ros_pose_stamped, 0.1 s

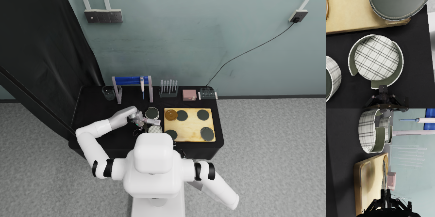R 283 -113 79, 93 19 -30, 29 5 95, 4. L 367 83 44, -1 -28 -96, -100 5 -1, 0. Camera -153 -29 1329, 49 -1 -87, 2 -100 2
right_pose: {position: {x: 0.2835, y: -0.1130, z: 0.0787}, orientation: {x: 0.511, y: 0.623, z: 0.462, w: 0.372}}
right_gripper: {position: 0.0036}
left_pose: {position: {x: 0.3666, y: 0.0829, z: 0.0438}, orientation: {x: 0.681, y: -0.718, z: 0.099, w: 0.100}}
left_gripper: {position: 0.0000}

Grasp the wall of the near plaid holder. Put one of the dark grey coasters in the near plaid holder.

right_pose: {position: {x: 0.2981, y: -0.0972, z: 0.0944}, orientation: {x: 0.427, y: 0.674, z: 0.506, w: 0.327}}
right_gripper: {position: 0.0000}
left_pose: {position: {x: 0.3666, y: 0.0829, z: 0.0438}, orientation: {x: 0.681, y: -0.719, z: 0.100, w: 0.101}}
